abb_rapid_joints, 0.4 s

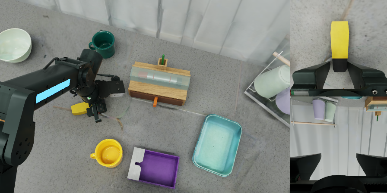R joints 0 1 0 -2 0 0, 245 -254 283, 99 1 -10, -1 100 0, 86. L joints -3 143 98 -39 6 59, 460 216 15, 4 -11 -99, 88 47 -1, 39. Camera 210 0 780, 38 9 -92, 24 -97 0
T_ROB_R: MoveAbsJ [0.2,0.8,0.4,-1.8,0.3,-0.4], vmax, fine, tool0;
T_ROB_R: g_MoveTo 86.0;
T_ROB_L: MoveAbsJ [-3.2,143.0,98.0,-38.9,6.3,59.0], vmax, fine, tool0;
T_ROB_L: g_MoveTo 39.4;

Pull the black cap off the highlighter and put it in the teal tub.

T_ROB_L: MoveAbsJ [-3.3,142.8,97.4,-37.9,6.2,58.4], vmax, fine, tool0;
T_ROB_L: g_MoveTo 0.0;
